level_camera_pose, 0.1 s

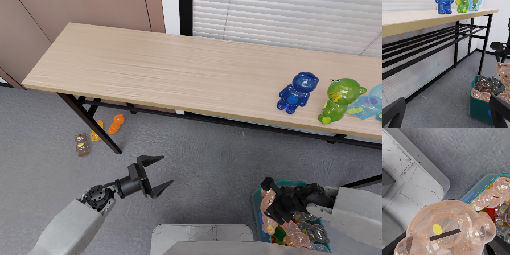R 308 768 78, -24 97 1, 70 17 70, 74. L -83 620 177, 90 8 43, 43 0 -90, 89. Base. Camera 1321, 0 88 48, 100 0 0
R577692270476597501570517570074 L479655294590508543543500410089 B500500500

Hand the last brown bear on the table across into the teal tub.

R585694274482598506577510563063 L479655294590508543543500410090
